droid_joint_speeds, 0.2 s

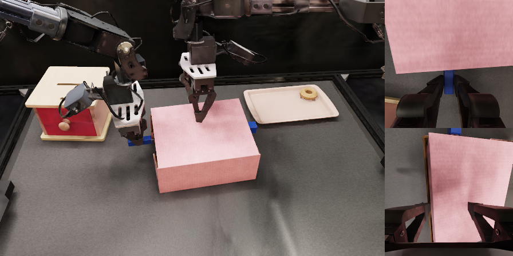R joints -27 39 -31 10 87 146, 196 6 99, -22 -2 -97, -97 -9 22, 59. L joints 26 10 22 1 58 -159, 163 134 58, -1 0 -100, -100 -9 0, 14. Camera -314 55 530, 73 -6 -69, -8 -100 0

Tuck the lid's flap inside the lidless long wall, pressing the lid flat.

[0.00, 0.00, 0.01, 0.00, 0.00, 0.00, 0.04, 0.00, 0.00, 0.00, 0.00, 0.00, 0.00, 1.00]
